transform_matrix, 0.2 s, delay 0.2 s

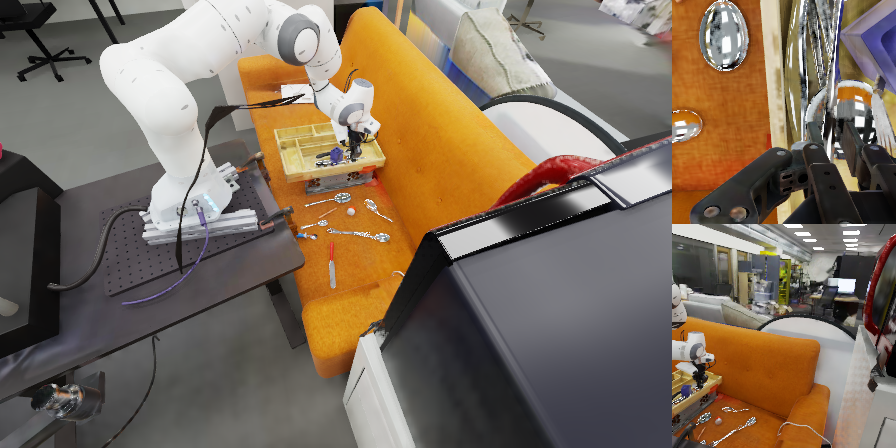R 606 194 150, -6 3 -100, 26 97 2, 20. Camera 78 -663 1038, 27 52 -81, 89 -46 0
matrix: -0.965 0.255 -0.057 0.606 0.254 0.967 0.032 0.194 0.063 0.016 -0.998 0.150; gripper: 0.020

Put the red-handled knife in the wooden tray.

matrix: -0.970 0.238 -0.057 0.609 0.238 0.971 0.011 0.191 0.058 -0.003 -0.998 0.149; gripper: 0.022
